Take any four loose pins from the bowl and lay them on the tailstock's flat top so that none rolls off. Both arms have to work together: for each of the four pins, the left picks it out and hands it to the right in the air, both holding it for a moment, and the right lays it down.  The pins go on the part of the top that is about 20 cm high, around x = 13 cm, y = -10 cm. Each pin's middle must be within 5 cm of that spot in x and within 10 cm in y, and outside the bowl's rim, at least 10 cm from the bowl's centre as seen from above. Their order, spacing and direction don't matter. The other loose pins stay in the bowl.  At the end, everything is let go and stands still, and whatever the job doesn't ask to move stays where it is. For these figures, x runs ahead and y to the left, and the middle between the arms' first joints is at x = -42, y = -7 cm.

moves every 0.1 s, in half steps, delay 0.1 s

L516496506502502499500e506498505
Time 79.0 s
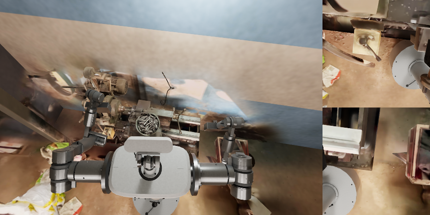C559 R603798382502596526600499495094e616783317 L389794409500600502600500497094e382767353

R498504494 L557486519504510499500e520490515
R498506494 L613470533510520498500e541480530
R499504498 L666452538517528496500e560470541
R499502498 L699438530518532495500e575458545
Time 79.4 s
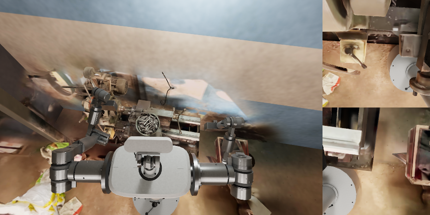C559 R603798382502596527600499495094e616783317 L406788414502600508599499488094e388764358

R498502497 L719426513518536495500e586448547
L723420491521538495500e591442544
L714420471522536497500e588440536
L689428453520534498500e584440529
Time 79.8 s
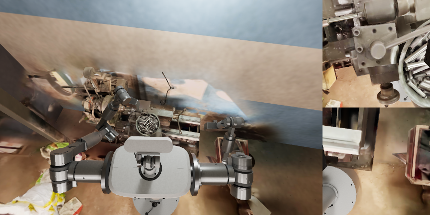C559 R603798382502596527600499495094e616783317 L448774417508598520594499467094e405754366

L653442447516530499500e570446520
L611458452512522499500e552458512
L563478468508514501500e531476505
L522496487503506500500e508492501
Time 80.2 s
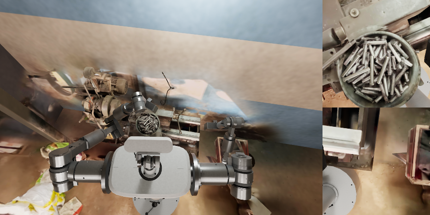C559 R603798382502596527600499495094e616783317 L484759406516594530585503447094e421742371

L502504496
L498506497
L499506498
L499506498
L499504498
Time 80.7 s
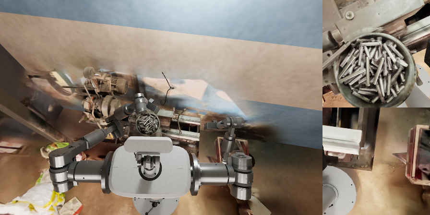C559 R603798382502596527600499496094e616783317 L486759405516594530584503446094e422741371

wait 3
R496502501500502500500e496500501
R481504504500508503500e483504504
R461504507501516504500e465506510
R442502511502522506500e449506514
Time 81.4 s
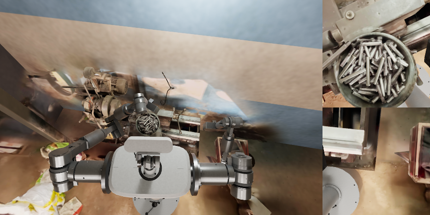C559 R600799382502597526600500490094e613783317 L486759405516594530584503446094e422741371

R426502513501528509500e434506517
R413498515501534509500e420504519
R400492514504536509500e410502518
R392484512505538511500e404498516
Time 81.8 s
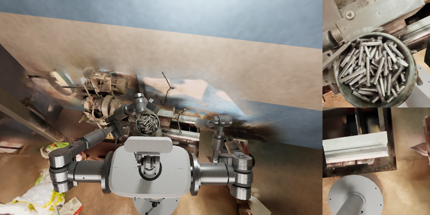C559 R584799385502596527594507467094e598784321 L486759405516594530584503446094e422741371

R385478510506542513500e398492515
R384470508509542513500e396488512
R384460505512542514500e395482507
R389454502512540514500e399478505
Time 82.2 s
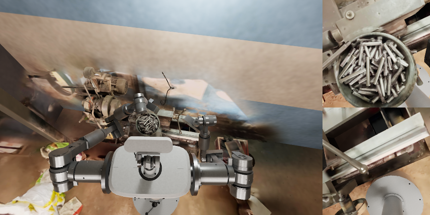C559 R560794386503595532577519438094e577782324 L486759405516594530584503446094e422741371

R393450497511538516500e405474503
R401446494511536516500e411472498
R415446493512532514500e420472497
R428450491512528514500e433474495
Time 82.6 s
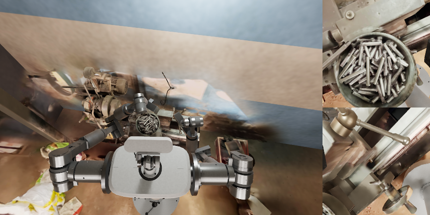C559 R538783386502592540552533421094e557777324 L486759405516594530584503446094e422741371

R443458491508522511500e448478495
R458468493506516508500e461482496
R477482494505510504500e479492495
R492494499e493498497
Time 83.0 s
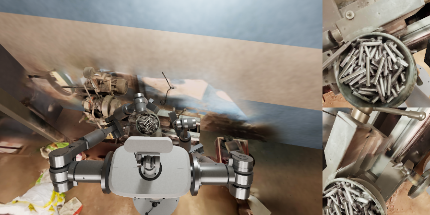C559 R528775384502589545536541416094e547773323 L486759405516594530584503446094e422741371

hold
hold
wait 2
L500508500498500504500e501498502
L497530500490502510500e501492504
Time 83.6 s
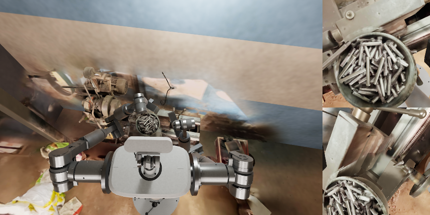C559 R527775384502589545536542416094e546773323 L485759405516594530584503446094e422741371

L494556499480504517500e499488508
L488572496472504522500e500482510
L478580493466502521500e498480511
L476576490465500520500e498480511
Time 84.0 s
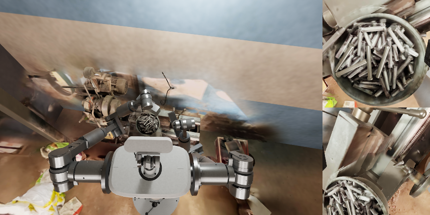C559 R527775384502589545536542416094e546773323 L484773404503599513582505443094e422738373

L475564488467498516500e500480510
L478546486474496511500e499484508
L487526492485496506500e499490506
L496508498e500496503
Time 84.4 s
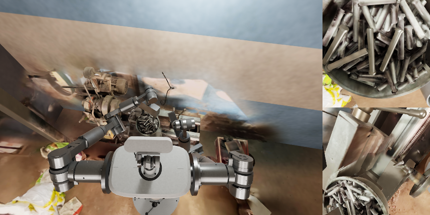C559 R527775384502589545536542416094e546773323 L479785402493599492582501443094e422735375

hold
hold
hold
hold
R494504502498504504460 L498504501500500500460
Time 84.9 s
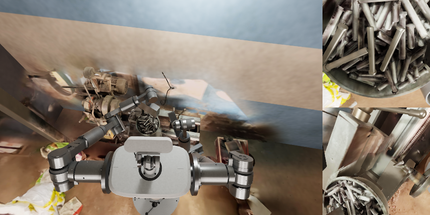C559 R527775384502589545536542416094e546773323 L479786401492599489583501444094e422734375

R489506505496508508460 L498510501500500500460
R487506509494508509464e509496520 L500510500500498500460
R486508508494508509480e518496529 L501510502500498500460
R490508510495508506493 L500510503502500499474
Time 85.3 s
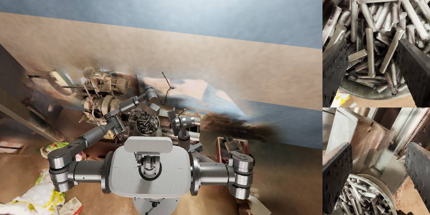C559 R524776386499591543528541413043e546772324 L479787401493599489583500444034e422735375

R487508509495510506500 L498510501502498499490
R486508508495510506500 L498512501
R486506508495508506500e516496526 L500510503
R487506506495510506500e525496532 L500516500
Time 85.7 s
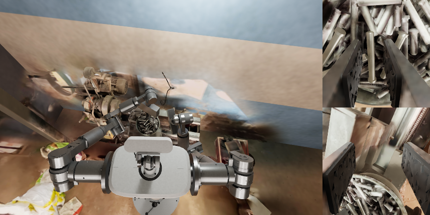C559 R521778387498592539520538410040e545771326 L479789402494599489583500445017e421736374

R491508509495510506500 L500524500
R487508509493508507500 L500524500
R486508508493508507500e507494517 L500520500
R486506508495510506500e515496521 L500516500
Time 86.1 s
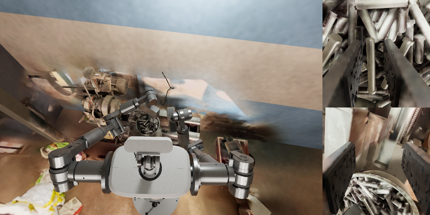C559 R519779389496594535512535407040e547770329 L479793402494599489584500445017e420738373

R490508510495510506500 L500512500
R489508508495510506500 L500506500500500500483
R489508508493510505500e510494518 L500502500500500500483
R486506508495510506500e516494523 L500500500500500500494
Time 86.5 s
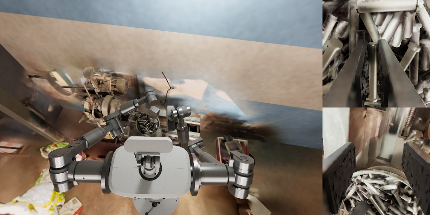C559 R516781391493595531502531405040e548768332 L478796402493599490584500445007e420739373

R487506509495508506500 L500500500500500500494
R486508508493508505500 L500494500500500500494
R489508508493510505500 L500486500
R489508508493510507500e516494523 L500480500
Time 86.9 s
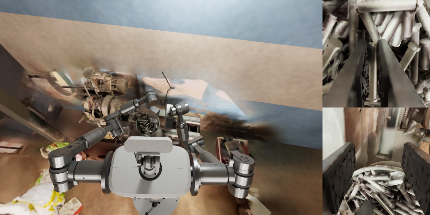C559 R513783392492596527495527404040e548767334 L478796402493599490584500445007e420739373

R486508508492510506500e524494527 L500476500
R490508510493510505500 L501476502503484498494
R487506509493510505500 L503476505507466495494
R486506508493510505500 L502486503506436501494
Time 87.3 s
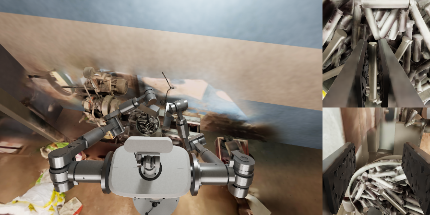C559 R510784394489597522485520403040e550765338 L479790402495599491588500453007e420738373

R486506508493510505500e517494520 L500498500503410508494
R487508506493510505500e524494527 L497502500503404508494
R490506510493508505500 L502500499503404508494
R487506509493510505500 L499502498503406508494e508504494
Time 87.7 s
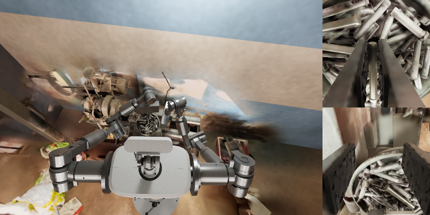C559 R507786396487598518476514404040e551764341 L478790403496600492598505520007e423742370

R489508508493510505500 L500500497504404509494e502500499
R486506508493510505500e512490521 L505492504504432502494
R486506508492510503500e518490526 L511484509504460495494
R488504511492508503500 L515492511503464493494e487494509
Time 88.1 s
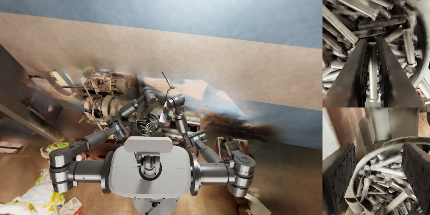C559 R504787397485598514468508406040e551762343 L479789403498600492569507572007e425744368

R487502509493510505500 L519500513504464492494e479494512
R486502508493510505500 L516502516505466494494
R486500505492510503500e507488517 L515506514504470495494
R491500504496506501500e514490520 L510504508502480496494e482494510
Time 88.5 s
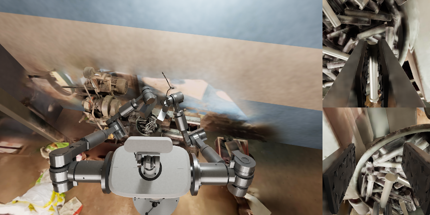C559 R501788399483598509461502408040e551760345 L483788406505600496547501588007e423743369

R492498506 L504498502499492498494e475482520
R489496508 L500492503
R487494506 L498492501
R489494505 L500492500
